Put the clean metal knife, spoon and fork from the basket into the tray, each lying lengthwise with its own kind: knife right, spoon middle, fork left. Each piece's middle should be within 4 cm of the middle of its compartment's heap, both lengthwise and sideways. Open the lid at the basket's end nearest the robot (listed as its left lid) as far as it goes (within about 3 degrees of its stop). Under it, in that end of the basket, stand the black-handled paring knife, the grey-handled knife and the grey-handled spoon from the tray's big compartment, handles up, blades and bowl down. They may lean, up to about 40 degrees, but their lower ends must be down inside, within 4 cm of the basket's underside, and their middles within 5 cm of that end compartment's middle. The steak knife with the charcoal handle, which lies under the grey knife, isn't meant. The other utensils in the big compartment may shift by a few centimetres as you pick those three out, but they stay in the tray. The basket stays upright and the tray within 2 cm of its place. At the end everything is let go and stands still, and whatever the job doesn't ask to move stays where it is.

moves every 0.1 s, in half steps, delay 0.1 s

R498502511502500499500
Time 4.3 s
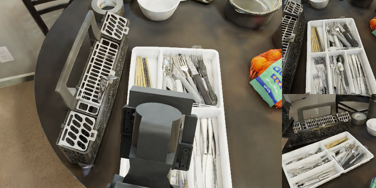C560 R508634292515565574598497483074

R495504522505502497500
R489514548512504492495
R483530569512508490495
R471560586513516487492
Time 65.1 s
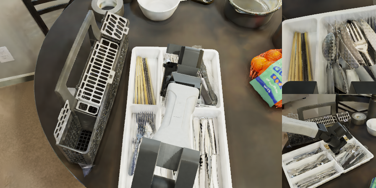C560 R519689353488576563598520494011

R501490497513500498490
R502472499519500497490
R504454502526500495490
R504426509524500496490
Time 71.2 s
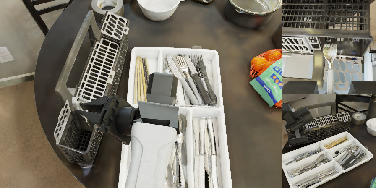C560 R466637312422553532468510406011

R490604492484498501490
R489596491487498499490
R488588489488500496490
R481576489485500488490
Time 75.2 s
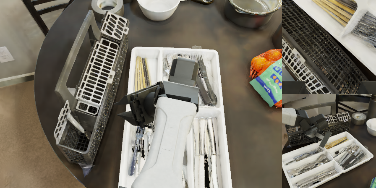C560 R486658323447573543534565432026

R640550563574420401500
R650546564569420397500
R657538567562422394500
R660532564554424393500
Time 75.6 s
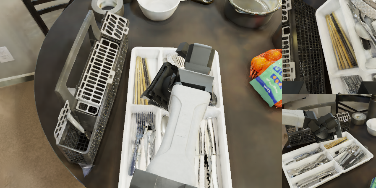C560 R505665334463575555581555480026

R651522558544432399500
R641516553536440406500
R620510543527450422500
R604508534520458432500
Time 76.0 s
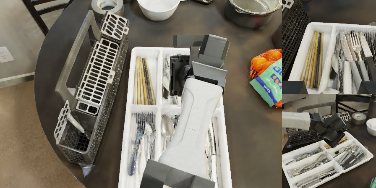C560 R525668344478574564597513519026

R579524525513470451500
R559540521510480465500
R540548510503490479500
R528558496495496489500
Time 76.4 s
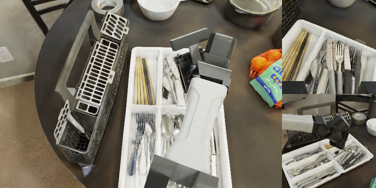C560 R535669350485571569593487534026

R519558485491498497500
R516550485492500498500
R516540485493500500500
R517534486493502500500
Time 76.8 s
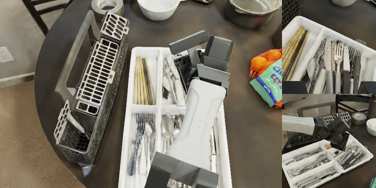C560 R535672351485571569592484536026

R517532486493502500500
R517532486493502500500
R513528487494502499500
R508522490
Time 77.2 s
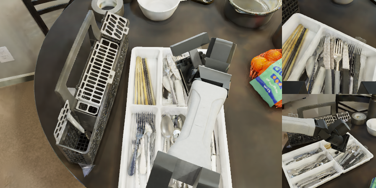C560 R537674350485572568592485536026

R502510496
hold
R499496503
hold
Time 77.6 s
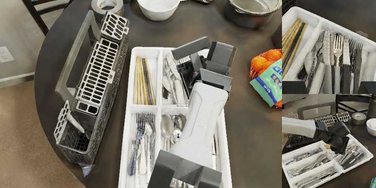C560 R538676349486573567592485536026

hold
R498506501
R498516501
R496532498498498504500
R496544498
R494544499
